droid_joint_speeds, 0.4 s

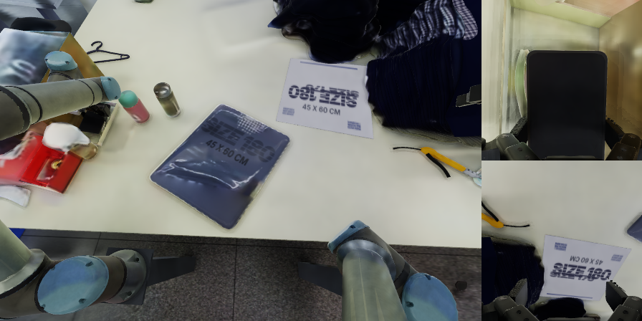R joints 44 -126 110 -95 -70 -41, 377 -468 431, 48 0 -88, 1 100 1, 88. L joints 99 -55 93 -131 -73 10, 623 715 31, 0 31 -95, 0 95 31, 84. Camera 82 -6 751, 43 4 -90, 4 -100 -3

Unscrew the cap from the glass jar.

[0.00, 0.00, 0.00, 0.00, 0.00, 0.00, 0.00, -0.07, -0.25, -0.07, 0.34, 0.00, -0.07, 0.00]
